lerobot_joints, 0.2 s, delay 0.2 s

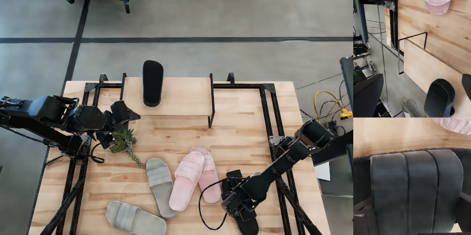R joints 41 102 61 -49 0 25, -191 -234 38, 0 -1 -100, 97 26 0, 56. L joints -14 66 82 -62 -27 76, 7 167 354, 28 -73 -62, -7 63 -77, 79. Camera -303 15 1047, 43 0 -90, 0 -100 0
{"right_j1.pos": 40.6, "right_j2.pos": 102.5, "right_j3.pos": 60.5, "right_j4.pos": -48.9, "right_j5.pos": -0.4, "right_j6.pos": 24.9, "right_grip.pos": 70, "left_j1.pos": -13.6, "left_j2.pos": 66.2, "left_j3.pos": 82.4, "left_j4.pos": -61.9, "left_j5.pos": -26.8, "left_j6.pos": 75.9, "left_grip.pos": 99}

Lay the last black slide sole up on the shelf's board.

{"right_j1.pos": 40.6, "right_j2.pos": 100.6, "right_j3.pos": 62.7, "right_j4.pos": -52.9, "right_j5.pos": -0.4, "right_j6.pos": 24.9, "right_grip.pos": 44, "left_j1.pos": -13.6, "left_j2.pos": 66.2, "left_j3.pos": 82.4, "left_j4.pos": -61.9, "left_j5.pos": -26.8, "left_j6.pos": 75.9, "left_grip.pos": 100}
